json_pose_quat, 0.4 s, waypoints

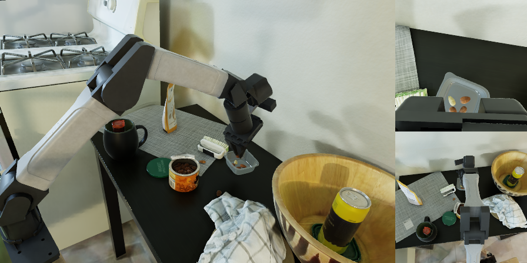R 529 -139 65, 51 0 -86, -1 -100 -1, 10. Camera 1 -464 503, 62 59 -52, 71 -70 6
{"arm": {"position": [0.529, -0.139, 0.065], "rotation": [0.002, -0.964, 0.004, -0.267], "gripper": 0.010}}

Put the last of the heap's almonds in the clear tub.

{"arm": {"position": [0.550, -0.141, 0.063], "rotation": [-0.002, -0.955, -0.016, -0.297], "gripper": 0.000}}
